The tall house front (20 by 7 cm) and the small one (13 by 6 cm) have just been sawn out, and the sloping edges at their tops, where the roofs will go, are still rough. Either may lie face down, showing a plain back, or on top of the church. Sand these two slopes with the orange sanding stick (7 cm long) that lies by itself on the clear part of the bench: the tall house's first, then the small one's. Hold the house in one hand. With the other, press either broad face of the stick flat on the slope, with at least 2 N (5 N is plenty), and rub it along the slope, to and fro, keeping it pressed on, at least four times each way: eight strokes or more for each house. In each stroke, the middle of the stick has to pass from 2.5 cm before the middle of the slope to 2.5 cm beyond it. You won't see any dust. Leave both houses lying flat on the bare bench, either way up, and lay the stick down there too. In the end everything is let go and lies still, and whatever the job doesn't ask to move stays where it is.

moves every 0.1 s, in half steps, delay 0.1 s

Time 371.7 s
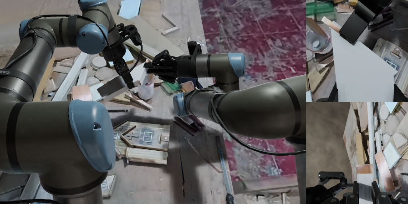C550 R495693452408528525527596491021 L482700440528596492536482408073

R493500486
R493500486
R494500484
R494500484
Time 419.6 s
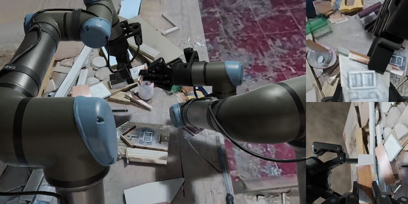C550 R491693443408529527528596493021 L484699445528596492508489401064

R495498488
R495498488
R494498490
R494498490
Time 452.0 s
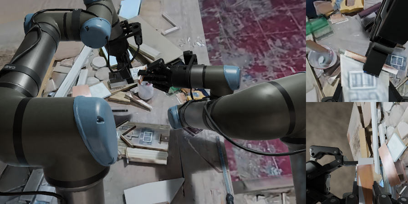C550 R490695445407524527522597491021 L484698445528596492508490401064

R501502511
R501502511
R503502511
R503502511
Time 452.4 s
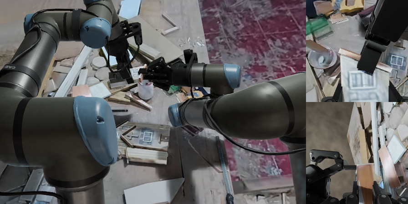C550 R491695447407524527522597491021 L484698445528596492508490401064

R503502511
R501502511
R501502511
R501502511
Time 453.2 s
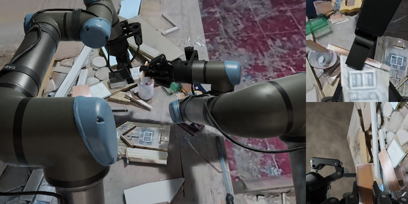C550 R492695450407524527522597491021 L484698445528596492508490401064

R500502506
R500502506
R500502506
R502502507
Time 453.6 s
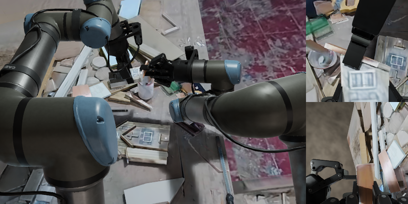C550 R492695451407524527522597491021 L484698445528596492508490401064

R502502507
R502502507
R500502506
R501502504
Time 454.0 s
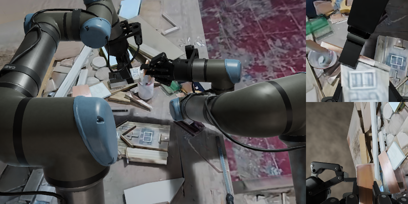C550 R492695452407524527522597491021 L484698445528596492508490401064

R501502504
R500502506
R500502506
R501502504
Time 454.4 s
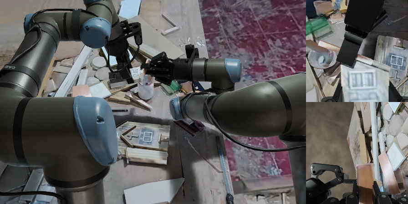C550 R492695453407524527522597491021 L484698445528596492508490401064

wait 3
R499502496
R496500491500502500490
R495500486
R494498484
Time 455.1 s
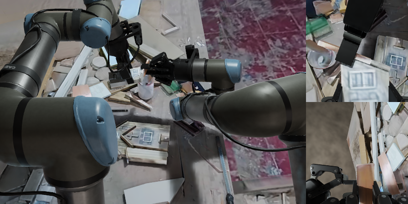C550 R492695453407524529522597491021 L484699445528596492508489401064

R492498483
R492498483
R492496483
R492496483
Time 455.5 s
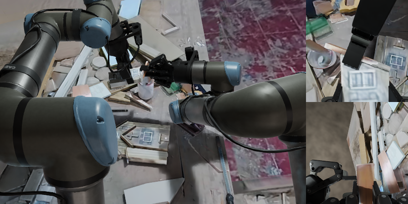C550 R492695450407524529522597491021 L484699445528596492508489401064

R492496483
R494498484
R492498483
R494498484
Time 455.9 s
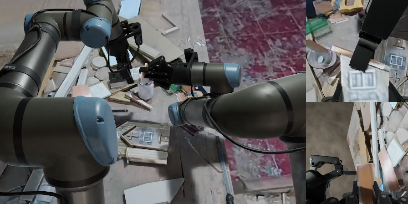C550 R491695448407524529522597491021 L484699445528596492508489401064

R492498483
R493498481
R492496483
R492496483
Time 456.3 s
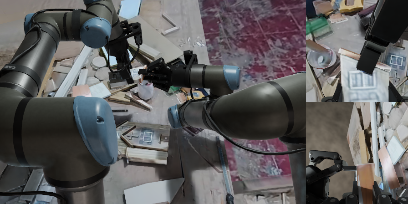C550 R490695446407524529522597491021 L484699445528596492508489401064

R494496484
R494498484
R494498484
R493498486
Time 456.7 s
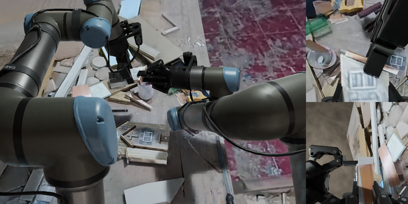C550 R490695444407524529522597491021 L484699445528596492508489401064

R493498486
R495496488
R495496488
R495498488
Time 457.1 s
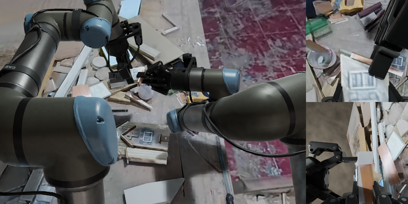C550 R489695442407524529522597490021 L484699445528596492508489401064

R495498488
R494498490
R494498490
R494498490
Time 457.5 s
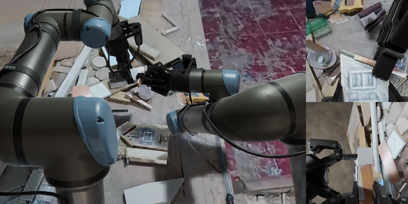C550 R489695441407524529522597491021 L484699445528596492508489401064

R494498490
R494496490
R494496490
R494498490
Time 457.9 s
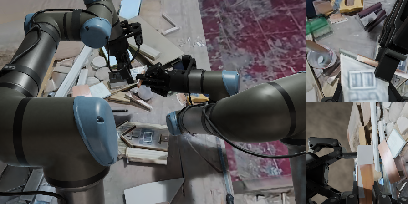C550 R489695440407524529522597490021 L484699445528596492508489401064

R494498490
R494498490
R496498491
R496498493
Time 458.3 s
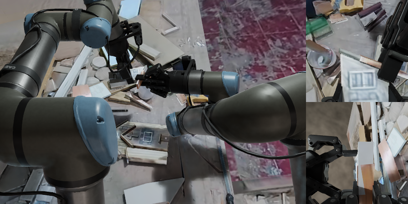C550 R488695439407524529522597491021 L484699445528596492508489401064

R497498495
R497498495
R497498495
R497498495
R497498495
R497498495
R497498497
R497498497
R497498497
R497498497
R497498497
R497498497
R535488487
R602470468
R632464457
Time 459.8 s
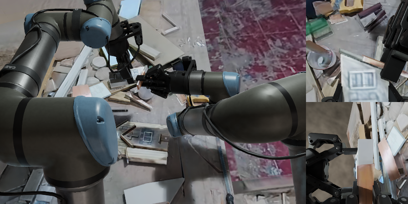C550 R494693437407524528522597490021 L484698445528596492508489401064

R586474472 L496500501
R526492488 L496500501
hold
hold
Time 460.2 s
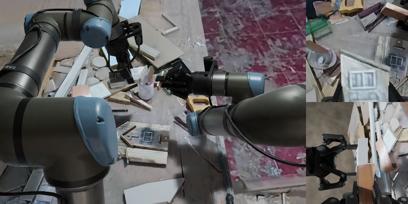C550 R505690433407524528522597491021 L484698445528596492508489401064

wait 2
L497502497
L491506487
L479512470501498502490
L469520452
L460528435503498505490
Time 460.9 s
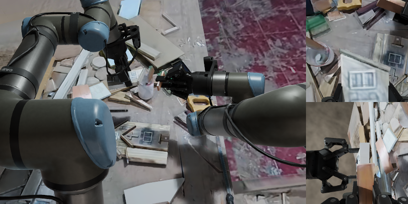C550 R505690433407524528522597491021 L481700440527596493509490401064

L454538419503498505490
L450544402504498507490
L449552389504496507490
L450556377504498507490
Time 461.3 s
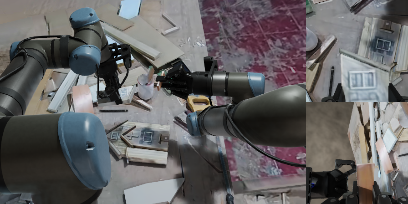C550 R505690433407524528522597491021 L472708424523597495511493401064

L453564367504496507490
L457566360504498507490
L462570359504496507490
L467570361504498507490
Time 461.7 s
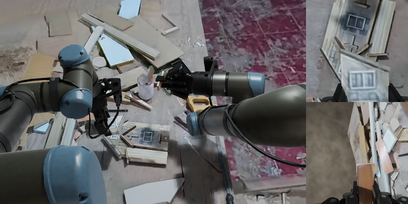C550 R505690433407524528522597491021 L464720399519598499513496401064

L473568364502498507490
L480564374502498507490
L485558388501498504490
L492550409503498505490
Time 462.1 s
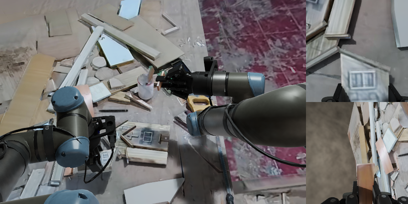C550 R505690433407524528522597491021 L460732375514599500515498401064

L494536430
L497522458
L497510481
L499504496
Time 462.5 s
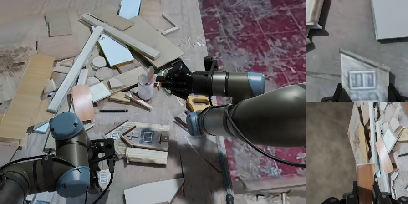C550 R505690433407524528522597491021 L459737366513599501515499401064

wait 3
R498502501498500499490
R495506503495502495490
R492514506492506490490
R490526508490510483490
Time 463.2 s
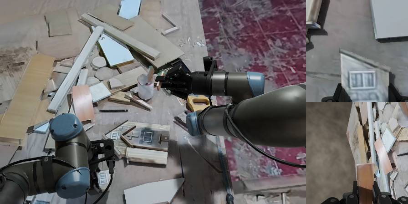C550 R505691434408527529525596488021 L459737366513599501515499401063

R488538505485510477490
R490550497483510471490
R495562486481510464490
R505574474480510457490
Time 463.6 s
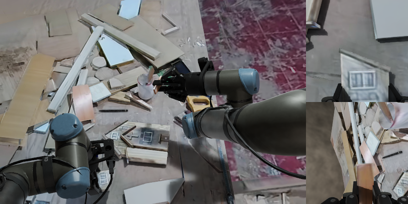C550 R503700433416545531539589477021 L459737366513599501515499401063

R515582461480506451490
R528588443481502447490
R540592428480498445490
R557590414480496443490
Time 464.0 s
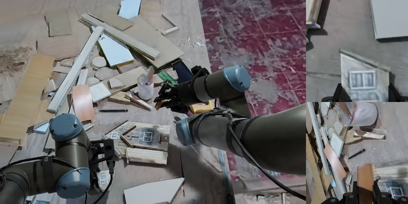C550 R508715424437573525564568465021 L459737366513599501515499401063

R569582405481492441490
R579572399483486440490
R585562399485482442490
R589550402486482446490
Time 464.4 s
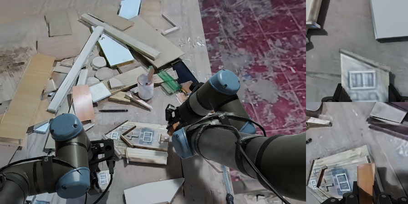C550 R521729406467594512587535465021 L459737366513599501515499401063

R587538410486482453490
R580526420486482459490
R569518436489484466490
R554510453493488473490
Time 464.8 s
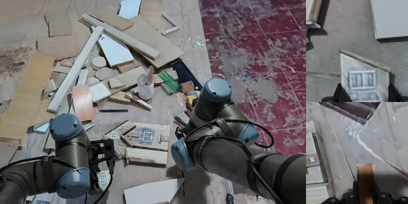C550 R536735391493600502596507473021 L459737366513599501515499401063

R533506472496492484490
R514502487498496493490
R503502497
hold
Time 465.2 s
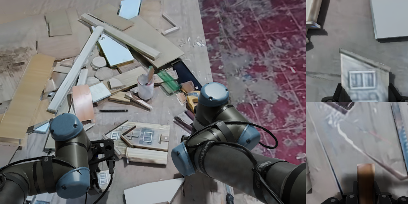C550 R540736387500600499597500477021 L459737366513599501515499401063

hold
hold
R500508500 L500508500
R500516500 L500516500
R500524500 L500522500
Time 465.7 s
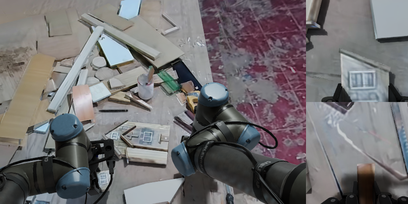C550 R540736388500600500597500477021 L459738366513599501515499401063

R500522500 L500518500
R500520500 L500518500
R501518498 L500516500
R501518498 L500516500
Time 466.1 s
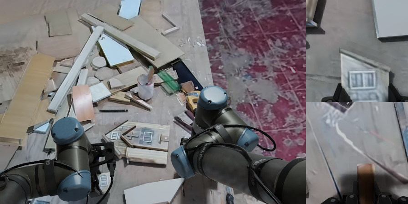C550 R540740388500600500597500477021 L459742366513599501515499401063

R501516498 L500512500
R501514498 L500510500
R502512499 L500510500
R502512499 L500510500
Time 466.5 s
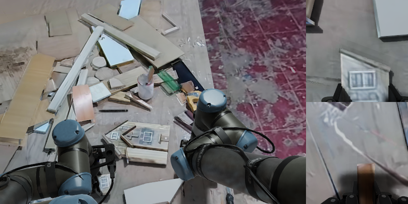C550 R540742388500600500597500477021 L459744366513599501515499401063

R502512501 L500510500
R501510498 L499508502
R501510498 L499506502
R501508498 L500506500
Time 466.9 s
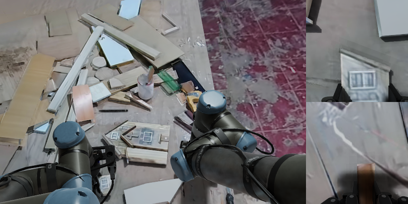C550 R540743388500600500597500477021 L459745366513599501515499401063

R500508500 L500506500
R502506501 L500506500
R502508499 L500504500
R502508499 L500504500
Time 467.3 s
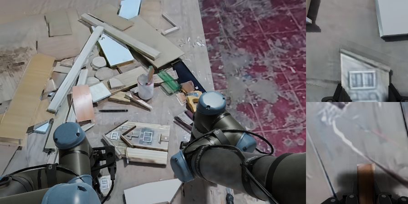C550 R540744388500600500597500477021 L459746366513599501515499401063

R501508498 L500504500
R500508500 L500506500
R501506498 L500504500
R501508498 L500504500
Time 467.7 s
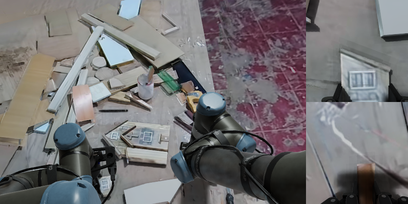C550 R540745388500600500597500477021 L459747366513599501515499401063

R501506498 L500504500
R500506500 L500504500
R502506499 L500504500
R502506499 L499504502
